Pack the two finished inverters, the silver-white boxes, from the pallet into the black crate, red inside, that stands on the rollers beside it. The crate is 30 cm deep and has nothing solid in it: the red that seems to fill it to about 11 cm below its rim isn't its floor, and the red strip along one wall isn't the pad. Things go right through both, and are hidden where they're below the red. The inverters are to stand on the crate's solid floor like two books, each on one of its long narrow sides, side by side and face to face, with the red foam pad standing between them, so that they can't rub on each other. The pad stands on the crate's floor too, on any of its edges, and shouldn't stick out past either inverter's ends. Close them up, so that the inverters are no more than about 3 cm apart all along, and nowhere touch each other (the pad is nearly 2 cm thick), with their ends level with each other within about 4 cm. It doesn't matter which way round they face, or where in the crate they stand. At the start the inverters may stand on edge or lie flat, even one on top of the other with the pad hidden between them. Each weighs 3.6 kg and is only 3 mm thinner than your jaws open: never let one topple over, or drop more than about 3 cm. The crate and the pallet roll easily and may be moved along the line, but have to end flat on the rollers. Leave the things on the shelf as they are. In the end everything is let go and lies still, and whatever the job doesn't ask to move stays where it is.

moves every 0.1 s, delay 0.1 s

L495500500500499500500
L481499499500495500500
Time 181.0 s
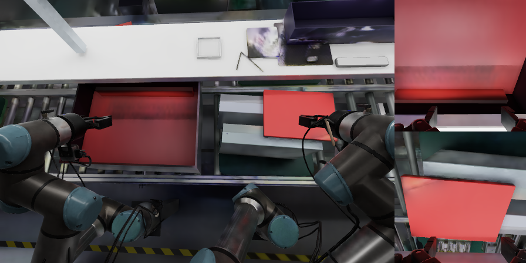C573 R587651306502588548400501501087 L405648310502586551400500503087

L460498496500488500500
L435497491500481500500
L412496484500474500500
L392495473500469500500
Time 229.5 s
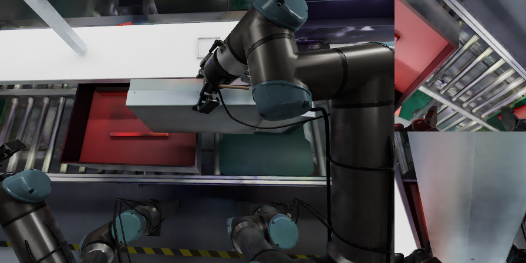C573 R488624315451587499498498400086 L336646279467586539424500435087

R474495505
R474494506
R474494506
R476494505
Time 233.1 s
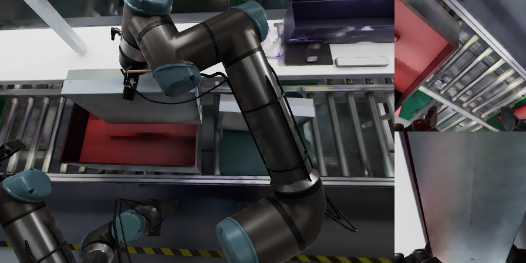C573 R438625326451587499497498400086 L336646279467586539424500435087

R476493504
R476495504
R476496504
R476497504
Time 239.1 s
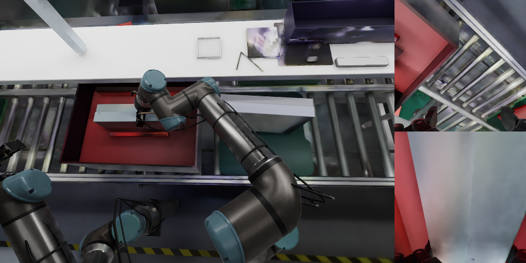C573 R420695330451587500498499400086 L336646279467586539424500435087

R498506501
R498505501
R498504501
R498503501
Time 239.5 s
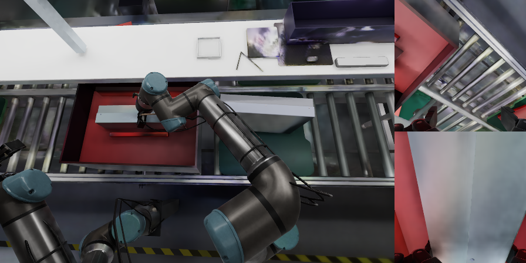C573 R420698330451587500498499400086 L336646279467586539424500435087

R498501501
R498501501
R498500501
R498499501
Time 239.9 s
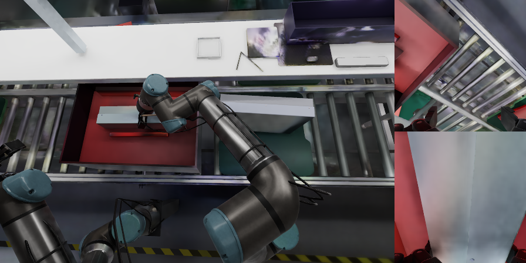C573 R420700330451587500498499400086 L336646279467586539424500435087

R498499501
R498498502
R498498502
R498498501
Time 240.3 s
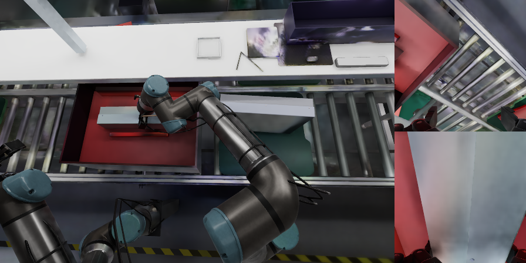C573 R420701330451587500498499400086 L336646279467586539424500435087

R498498501
R498498501
R498498501
R498498501
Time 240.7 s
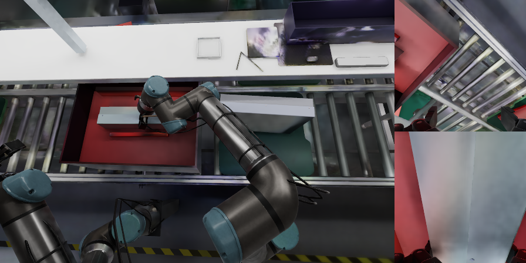C573 R420702330451587500498499400086 L336646279467586539424500435087

R498498501
R499499501
R499500501
R499501501
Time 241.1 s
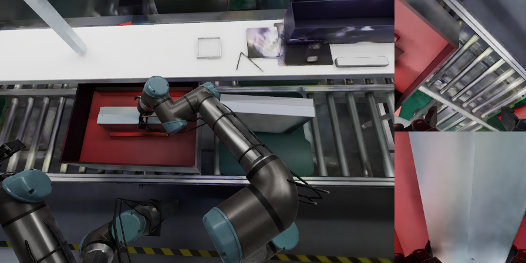C573 R420702330451587500498499400086 L336646279467586539424500435087

R499502501
R500502501
R500502501
hold
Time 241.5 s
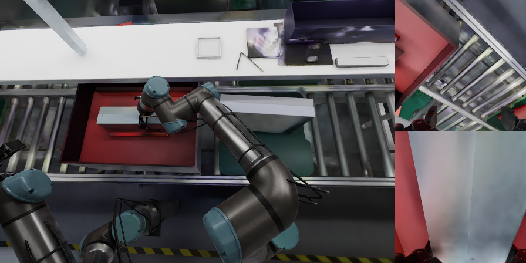C573 R419702330450587500498500400086 L336646279467586539424500435087

hold
hold
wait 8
R500502500500500500514
R500502500
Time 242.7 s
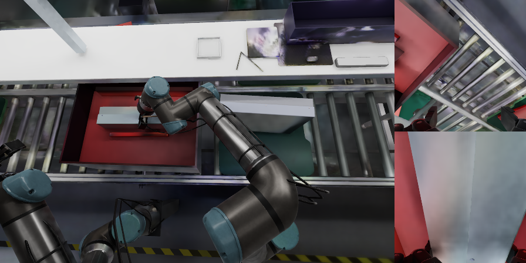C573 R419702330450587500499500400086 L336646279467586539424500435087

R500502500
R501502501
R501502501
hold
